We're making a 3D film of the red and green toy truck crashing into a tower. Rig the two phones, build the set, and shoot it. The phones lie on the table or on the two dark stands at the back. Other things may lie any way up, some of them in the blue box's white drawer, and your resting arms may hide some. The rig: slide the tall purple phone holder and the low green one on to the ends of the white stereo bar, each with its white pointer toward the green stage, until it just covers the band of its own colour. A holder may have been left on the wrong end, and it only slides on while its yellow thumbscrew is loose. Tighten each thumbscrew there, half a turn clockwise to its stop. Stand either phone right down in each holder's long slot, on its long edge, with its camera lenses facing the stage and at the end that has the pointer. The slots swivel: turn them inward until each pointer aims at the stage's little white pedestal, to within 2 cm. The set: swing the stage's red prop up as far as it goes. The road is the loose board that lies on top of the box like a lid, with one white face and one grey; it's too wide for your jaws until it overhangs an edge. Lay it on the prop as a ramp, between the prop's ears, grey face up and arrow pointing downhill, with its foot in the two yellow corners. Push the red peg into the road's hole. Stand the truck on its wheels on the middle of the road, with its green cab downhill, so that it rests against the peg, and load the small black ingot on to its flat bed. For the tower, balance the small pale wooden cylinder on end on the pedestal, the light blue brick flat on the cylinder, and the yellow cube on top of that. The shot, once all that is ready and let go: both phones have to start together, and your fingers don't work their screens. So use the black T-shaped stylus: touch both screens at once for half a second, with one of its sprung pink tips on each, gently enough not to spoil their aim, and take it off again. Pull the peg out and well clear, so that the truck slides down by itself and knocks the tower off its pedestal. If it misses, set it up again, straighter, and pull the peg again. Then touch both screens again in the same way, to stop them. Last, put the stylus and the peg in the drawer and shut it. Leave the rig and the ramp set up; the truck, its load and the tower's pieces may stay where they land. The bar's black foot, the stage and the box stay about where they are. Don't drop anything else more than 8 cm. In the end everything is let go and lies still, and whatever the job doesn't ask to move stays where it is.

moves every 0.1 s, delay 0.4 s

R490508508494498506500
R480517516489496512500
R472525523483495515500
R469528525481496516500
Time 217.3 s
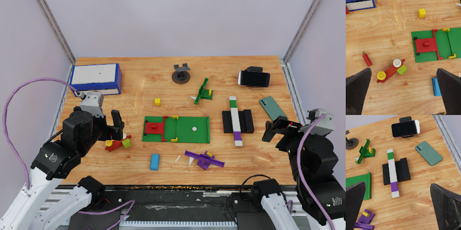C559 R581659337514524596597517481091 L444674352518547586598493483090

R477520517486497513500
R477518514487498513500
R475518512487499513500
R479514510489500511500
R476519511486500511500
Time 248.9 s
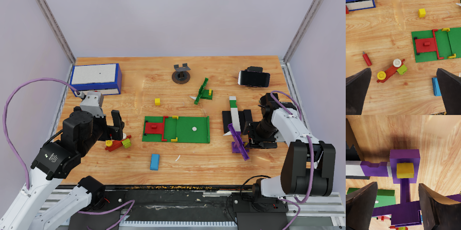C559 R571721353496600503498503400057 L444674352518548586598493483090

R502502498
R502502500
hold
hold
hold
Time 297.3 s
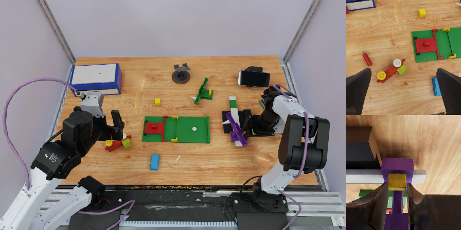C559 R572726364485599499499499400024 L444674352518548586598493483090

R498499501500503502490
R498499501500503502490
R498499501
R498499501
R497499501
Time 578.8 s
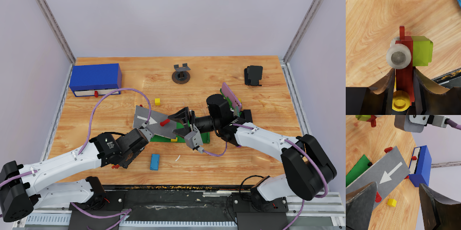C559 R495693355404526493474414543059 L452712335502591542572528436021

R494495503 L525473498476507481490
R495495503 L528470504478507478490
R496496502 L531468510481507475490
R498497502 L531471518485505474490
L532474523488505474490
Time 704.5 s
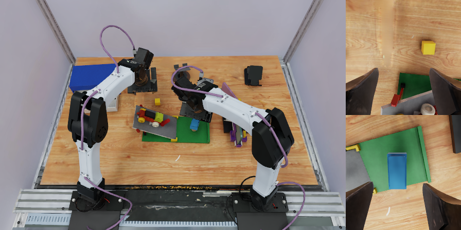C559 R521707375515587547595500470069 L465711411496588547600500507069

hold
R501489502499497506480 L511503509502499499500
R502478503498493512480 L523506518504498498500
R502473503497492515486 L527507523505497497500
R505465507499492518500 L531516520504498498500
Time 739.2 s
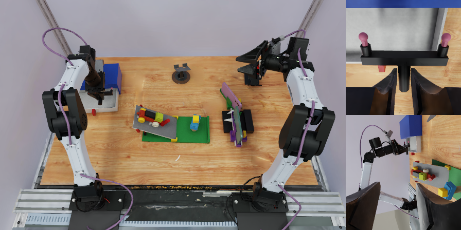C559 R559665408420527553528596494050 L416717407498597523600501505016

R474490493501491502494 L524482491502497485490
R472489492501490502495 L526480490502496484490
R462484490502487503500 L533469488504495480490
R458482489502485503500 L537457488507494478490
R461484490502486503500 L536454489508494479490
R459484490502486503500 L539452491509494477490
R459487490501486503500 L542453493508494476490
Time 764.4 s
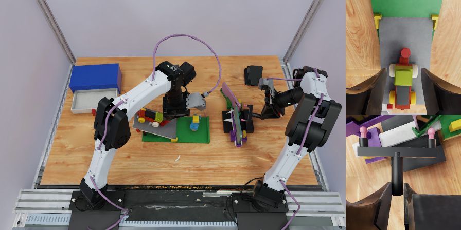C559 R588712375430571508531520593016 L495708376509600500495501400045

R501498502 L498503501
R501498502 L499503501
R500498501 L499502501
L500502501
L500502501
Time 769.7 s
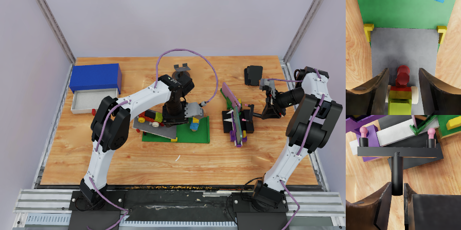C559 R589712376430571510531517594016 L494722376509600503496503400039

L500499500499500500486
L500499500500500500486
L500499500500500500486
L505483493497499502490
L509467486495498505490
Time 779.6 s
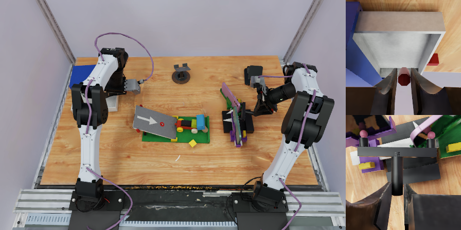C559 R582712379428570503523519595016 L421721411473596498506500400015

R513498497502501497490 L499514506504500501490
R510497498502500497490 L500511506504500500490
R509497498502500497490 L500508507504500500490
R509497499503500497490 L501505507504500500490
R509497499503500497490 L501503507503500500490
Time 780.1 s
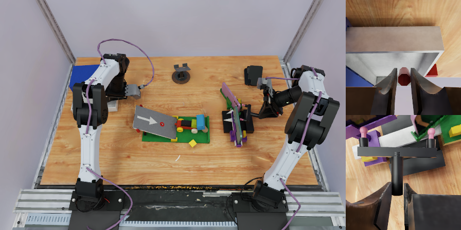C559 R587712377428569506528521594016 L420729409471596496506498400015

R508497499503500497490 L501502506
R507498499502500497490 L500501506
R505499499501500497490 L500501506
R503501499 L500501506
R503503499 L500501506503500500520
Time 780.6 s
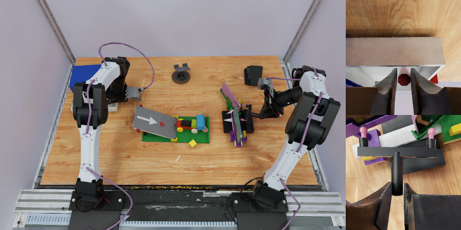C559 R588712377428569507528520594016 L420731409471596497506498400015

R502503500 L500501506503500500520
R502502501 L500501505502500500518
R501501501 L500501503
hold
hold
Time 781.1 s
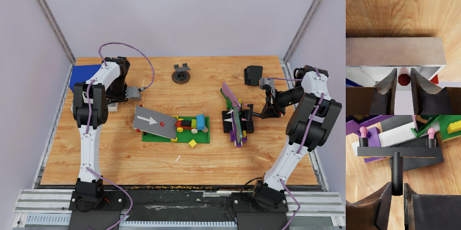C559 R588711376429570507528519594016 L420731410471596498506500400033

hold
L499489493497500500510
L498480488494500501510
L498477486493500501508
L499471492496500501500
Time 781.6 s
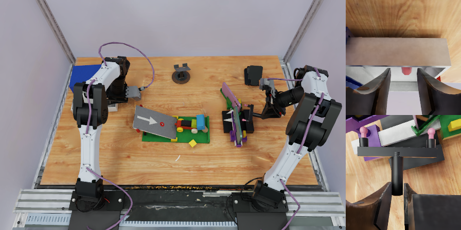C559 R589712376430571507528519594016 L420731410471596499506501400035

L500471496499500500500
L500472498
L500474499501500500500
L500476500
L501479500502500500500
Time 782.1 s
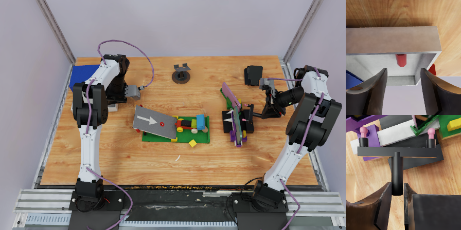C559 R589712376430571507528519594016 L420726408470595495506497400044

L501479502
L501480503503500499500
L501479504503500499500
L501482502
L501484501
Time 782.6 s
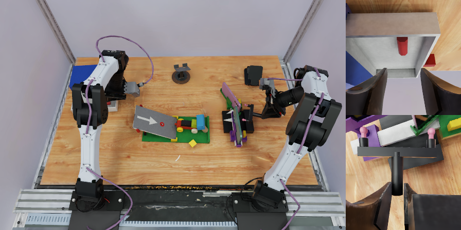C559 R589712376430571507528519594016 L420722409470595496506497400044

L501488499
L500491498
L500493498
L501493498
L500493498
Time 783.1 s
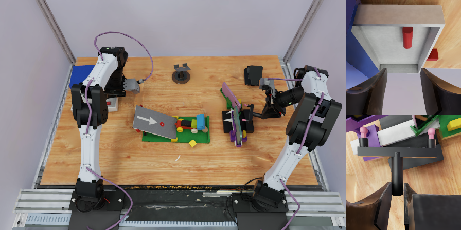C559 R589712376430571507528519594016 L420718411471596499506500400044

L501494499
L501495499
L501496500
L501498500
hold
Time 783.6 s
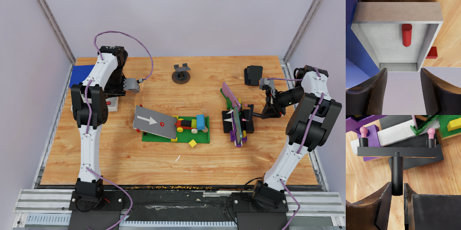C559 R589712376430571507528519594016 L420717410471596498506500400044

hold
hold
R500487500497503501490 L506484497502504497500
R500473500493507501490 L511469493502508495500
R498460500489511502490 L518449496507512492500
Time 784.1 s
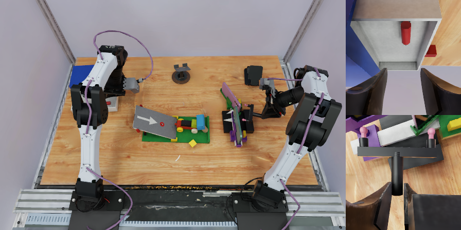C559 R589711377430571508529519594016 L420716410471596498505500400044

R495453499485514503490 L524436500512515489500
R489462494481516504490 L527438505515516488500
R484473492479519505490 L527446506516517488500
R484483492483514505490 L520470504510513491500
R486487494488509504490 L513489505505509494500
R490489496494504503490 L507504505501505497500
R492490497497502503490 L505511506499504498500
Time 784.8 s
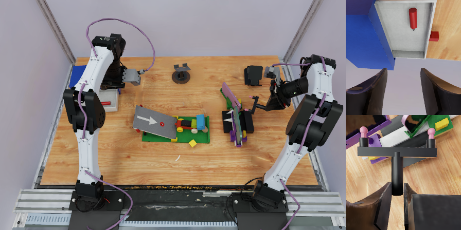C559 R589699378432572511545530584016 L428693410482597518492517402044

R492491497498501502490 L504511506499503499500
R493491498 L504511506499503499500
R493491498 L503511505
R494492497 L502510504
R495495495 L501508502
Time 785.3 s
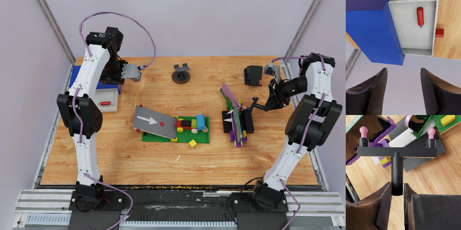C559 R588698377431572510550537579016 L429689410486596522488521403044

R496497494497500502490 L501506502
R497498494497500502490 L500504500
R497499494497500502490 L500503500
R497499494497500502490
R498500494497500501490
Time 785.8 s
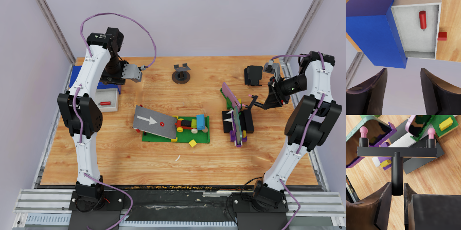C559 R586696378431572512550535579016 L430691411487597522486520403044

R498500493497499501490
R498500493496499501490
R498500493496500501490
R498500493496500501490
R498500493496500501490
R498500493496500501490
R498500493496500501490
R498500493496500501490
R498500493496500501490
R498500494496500501490
R498499493496500501490
R498500493496500501490
R498499494497500501490
R498499494497500501490
R498500494497499501490
R498500494497500501490
R498499494497500501490
R498499494497500501490
R498499494497500501490
R498499494497500501490
R498499494497500501490
R498499494497500501490
R498499494497500501490
R498499494497500501490
R498498494497500501490
R498498495497500501490
R498498495497500501490
R494492498493507502490 L509495508506504496500
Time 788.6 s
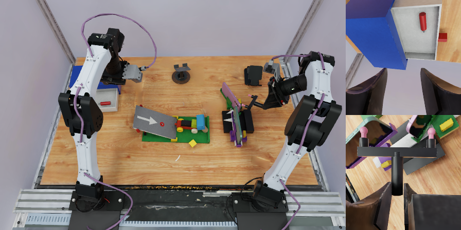C559 R586696378431571511550536579016 L430692412487597522486520403044

R489487500490515504490 L519490516512509492500
R482479504486521504490 L529486517517514489500
R476472509485524505490 L536480516520518486500
R470467517485524504490 L539472511523521485500
R468464525486524504490 L540466510525522484500
R466465531486524504490 L540470506525523484500
R465469531485524505490 L541473506524523484500
R465477530482524506490 L542475504524523484500
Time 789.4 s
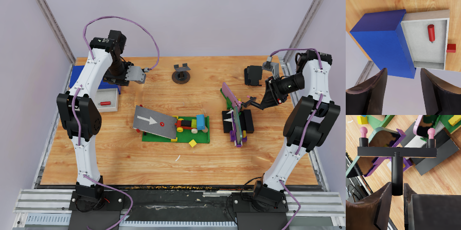C559 R579690378431572511564552557016 L439691414501594535476534409044

R465484529480524507490 L542475504524523483500
R466488527479524507490 L542474502525524483500
R467488525479524507490 L542472500525524483500
R467488523480524506490 L542470499526524483500
R468488522480523506490 L543470498526524483500
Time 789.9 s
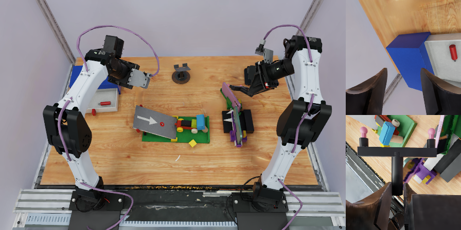C559 R565678385433573514573562529016 L451687412525582551464557426044

R468490521480523506490 L542470496526524483500
R468491522480523505490 L542469495527524483500
R468492521480523505490 L541468493527525484500
R468492522480523505490 L541466491527525483500
R468492522480523505490 L540465490528525483500
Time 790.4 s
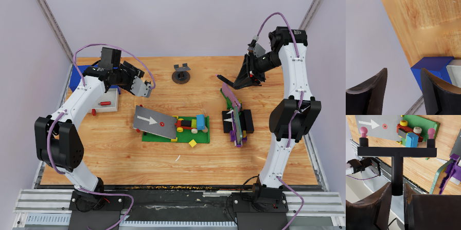C559 R553673389432572512573569497016 L461684411548566557460575447044

R468493522481523504490 L539465487528524483500
R468493523481523504490 L538465485528524483500
R468493523482523504490 L537464483529524483500
R468493525483523505490 L536463481530524483500
R468494526483523505490 L534466479529524484500
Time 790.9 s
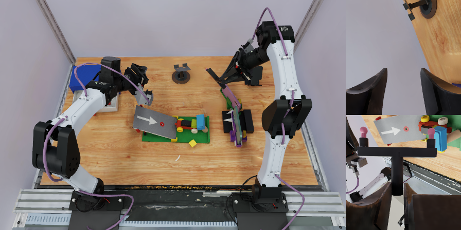C559 R539668391431572508563565457016 L474681408573542554466591476044

R468494528485523505490 L533472477528524484500
R467494531487523505490 L531479476526524485500
R467495530489523505490 L529489474522523486500
R466495532491523506490 L527495473519522487500
R470497530495521506490 L522502475514518490500
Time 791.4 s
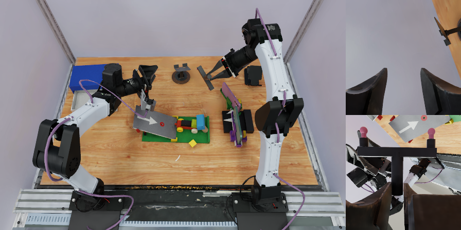C559 R527665392430572504547550427016 L486674404590514542480598509044

R474493530502518506490 L517506478509515492500
R478485531510515506490 L512506481506511494500
R482479533517512507490 L507504484504508496500
R484481532518509506490 L503503487503506497500
R485486531518507506490 L500501489502504498500
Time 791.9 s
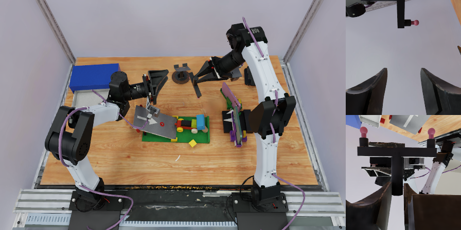C559 R518669390432573494528518406016 L496677400597498523495596526044

R485487530519505506490 L499502491501503498500
R485488529519504506490 L499503492
R485486529519504506490 L498504493
R486485528520503506490 L498505493
R487485529520503506490 L498504494
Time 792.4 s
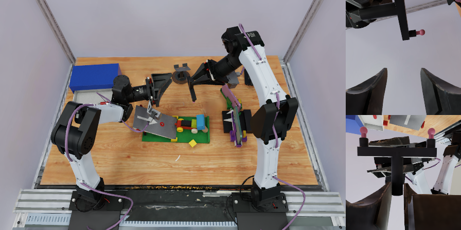C559 R515670387432573494520510402016 L498676398598495519499596530044

R488485531521502506490 L499502496
R489484533523502506490
R490484534523501506490
R490484534524501506490
R490483534524501506490
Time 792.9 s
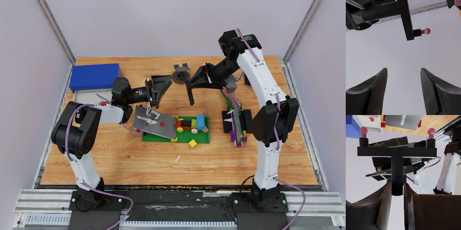C559 R514670386432573493517506402016 L497678396598494517501596529044

R490483533523501506490
R491484530521500506490
R492487528519500506490
R493489526517500505490
R493490524516500505490
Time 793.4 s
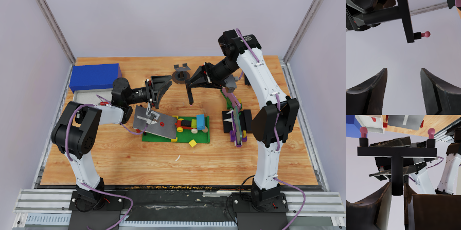C559 R513669387432573497516511402016 L497677396598494517501596529044

R494491520513500504490
R495492517511500503490
R496494513509500503490
R497495510507500502490
R498496507505500502490
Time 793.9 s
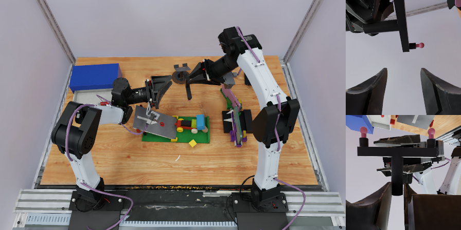C559 R512668391430571503516519403016 L497677396598494517501596529044

R499498503
hold
hold
R501501498
R501502498
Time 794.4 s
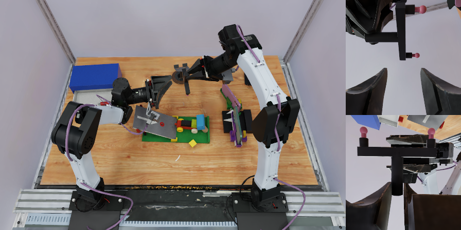C559 R511666394428569508515527405016 L497677396598494517501596529044

R500502499
R500502499
hold
hold
L502500501499499502500
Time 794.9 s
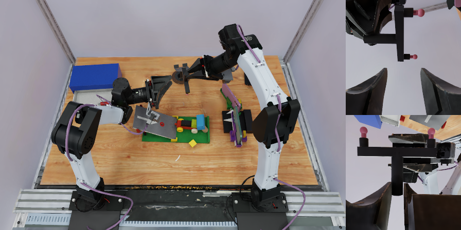C559 R511666394428569509515528405016 L497678396598494517501596529044

L505502502497499503500
L509497503498499503500
L513488504
L518482507503500500500
L521478510505499499500
L521479511506499499500
L519486512505499499500
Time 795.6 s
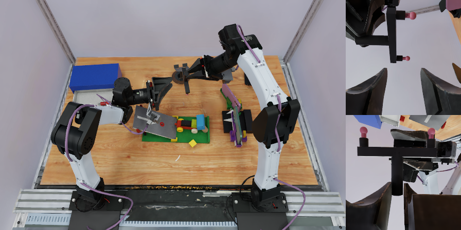C559 R511666394428569509515528405016 L499681396599499517497597522044

L516491512503499500500
L514495512
L513496510
L513494509503499499500
L512494509503500499500
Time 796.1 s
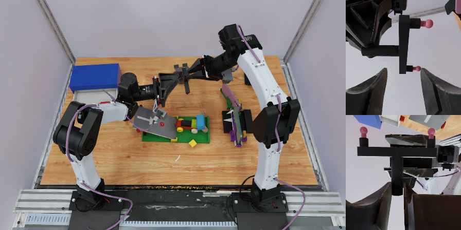C559 R511666394428569509515527405016 L505676397599498516498597526044

L511494509504500499500
L511493508504500499500
L509492507504500499500
L508493506503499499500
L506494506503499499500
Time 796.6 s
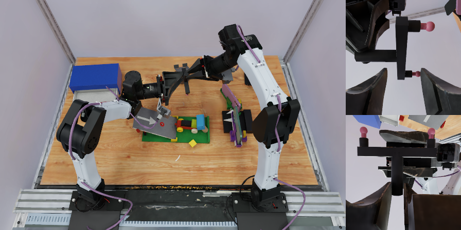C559 R511666394428569508515527405016 L508676399599498516498597525044

L506494506503499499500
L506495505503500499500
L506495505503500499500
L504495504
L502496502
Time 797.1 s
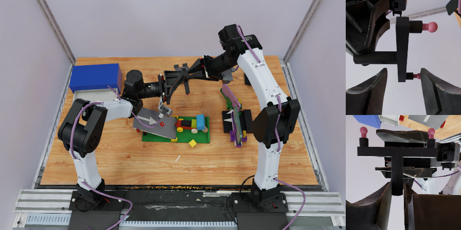C559 R511666394428569508515527405016 L509676399599498516498597526044

L501496501
L500497501
L500498500
hold
hold
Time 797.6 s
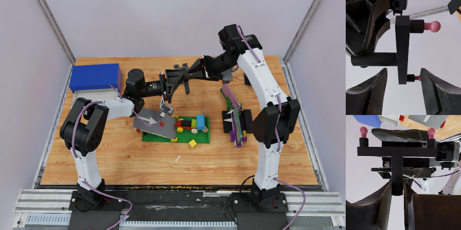C559 R511666394428569508515527405016 L510675401599497516498596527044

hold
L500500500500500500460
L500500500500500500460
L500501500500500500470
L500500499500500500489
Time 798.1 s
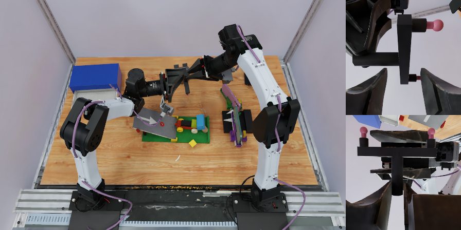C559 R511666394428569508515527405016 L511674401599497516499596528037

L500500499500500500489
L500500499500500500489
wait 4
R500500500500500499534
R500500500500500499534
R500500500500500499531
hold
hold
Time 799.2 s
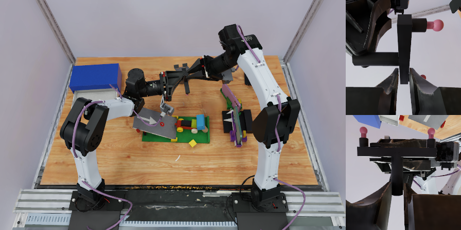C559 R511666394428569508515527405032 L511674401599497516499596528012

hold
hold
R505499498499499499500
R509499493497498499500
R516496491497498499500
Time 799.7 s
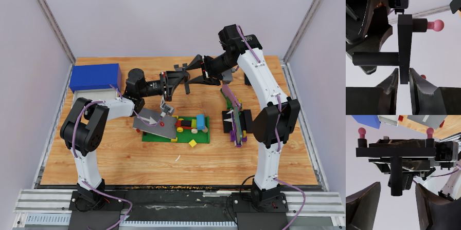C559 R511666393428569508515526405049 L511674401599497516499596528012

R522493490498497499500
R530485497504498501500
R534478503508497503500
R538480497511497505540
R541482489512497505540
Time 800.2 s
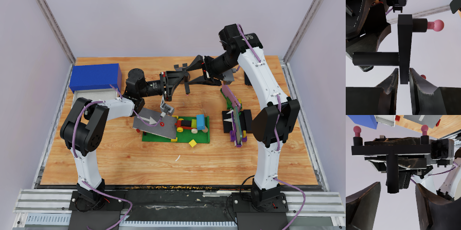C559 R514665392429571505517524404049 L511674401599497516499596528012

R540491476509497505530
R538488466510498505500
R526484469511498505500
R519485475511498505500 L490508498493497504490
R515489483510499504500 L481517496486493508490
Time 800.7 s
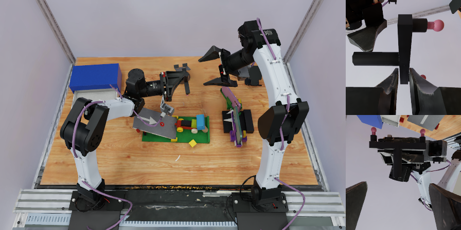C559 R528663392428569510515529405089 L511675401599497516499596528012

R511495489507499504500 L469522493481490511490
R507495493506499503500 L460519492479487513490
R503492496507498503500 L454516492480486513490
R501492496506498502500 L450518492479485513490
R501492496506498502500 L459519492482488511490
